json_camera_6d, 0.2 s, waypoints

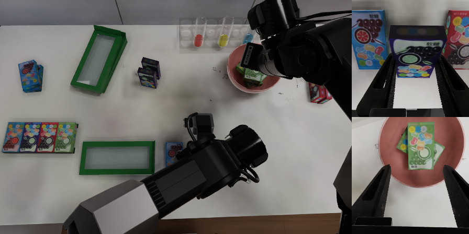R 198 -129 538, 10 -21 97, 96 26 -4, 61. L 56 103 566, -1 7 100, 100 0 1, 45. Camera 622, 0 -31 -95
{"right": {"position": [0.198, -0.129, 0.538], "rotation": [0.247, -0.943, -0.225, 0.964, 0.263, -0.043], "gripper": 0.061}, "left": {"position": [0.056, 0.103, 0.566], "rotation": [0.000, -0.997, 0.072, 1.000, 0.000, 0.005], "gripper": 0.045}}

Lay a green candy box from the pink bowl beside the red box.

{"right": {"position": [0.204, -0.141, 0.559], "rotation": [0.189, -0.950, -0.250, 0.975, 0.211, -0.063], "gripper": 0.060}, "left": {"position": [0.057, 0.102, 0.563], "rotation": [-0.003, -0.998, 0.064, 1.000, -0.004, -0.008], "gripper": 0.041}}
